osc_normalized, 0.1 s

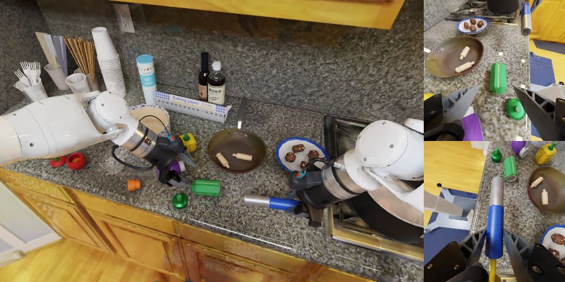R 434 -139 107, 11 38 -92, 99 2 12, 27. L 492 140 78, 9 -64 -76, -99 -14 0, 69. Camera 87 -15 668, 68 15 -72, 21 -98 0

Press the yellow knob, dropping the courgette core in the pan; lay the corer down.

[-0.016, -0.013, -0.080, 0.030, 0.032, -0.026, 1.00, -0.002, 0.000, -0.002, 0.000, 0.000, 0.000, -0.78]
